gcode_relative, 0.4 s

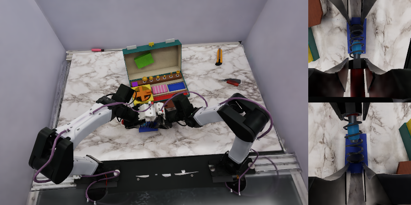R 220 29 29, -4 91 -42, 100 5 1, 22. L 212 112 79, 3 -57 -82, -100 -5 0, 33. Camera -127 40 890, 48 -1 -88, -5 -100 -2

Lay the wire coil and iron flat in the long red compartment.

T1 G91 G1 X0.0 Y0.2 Z0.4 A0.0 B-0.2 C0.0 S0.0
T2 G91 G1 X-1.8 Y7.2 Z11.6 A2.7 B-1.7 C1.4 S0.0
